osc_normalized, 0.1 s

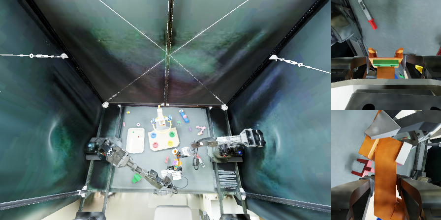R -82 -89 178, -38 68 -63, -16 62 77, 27. L -137 -98 158, 50 -55 -67, 8 80 -59, 47. Camera -218 19 1240, 44 -2 -90, 1 -100 2

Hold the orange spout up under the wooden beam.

[0.000, 0.000, 0.000, 0.000, 0.000, 0.000, -0.29, 0.000, 0.000, 0.000, 0.000, 0.000, 0.000, 0.91]
